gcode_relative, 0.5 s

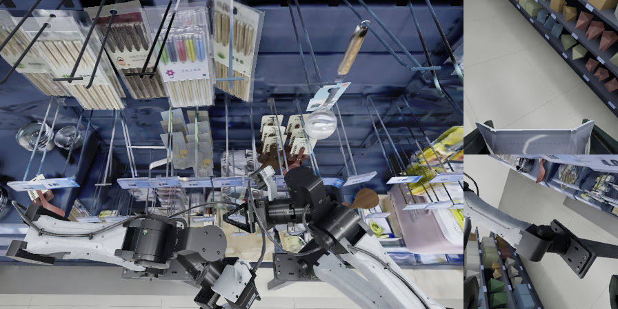R 87 -12 1086, 6 91 -42, 39 -41 -82, 93. L -110 -29 1106, -59 -67 -45, -80 55 23, 62. Camera -102 -6 1707, 49 1 -87, 1 -100 -1

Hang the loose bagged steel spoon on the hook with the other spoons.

T1 G91 G1 X-23.0 Y-6.3 Z-45.1 A-18.2 B5.4 C0.3 S93.5
T2 G91 G1 X-26.9 Y-26.7 Z-44.9 A9.9 B-13.4 C-11.5 S57.6
